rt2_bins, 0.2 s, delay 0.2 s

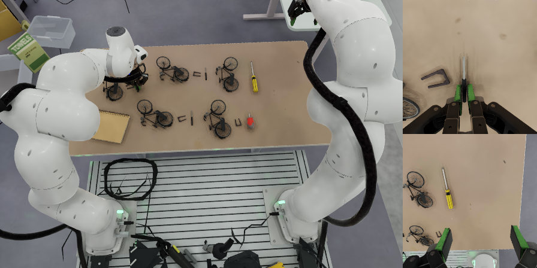R 628 -430 313, 1 0 -100, -2 -100 0, 81. L 578 279 18, -1 0 -100, -2 -100 0, 6. Camera -143 4 1028, 41 -2 -91, -5 -100 0

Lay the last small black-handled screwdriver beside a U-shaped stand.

0 128 128 128 128 128 128 0 128 129 127 128 128 128 190
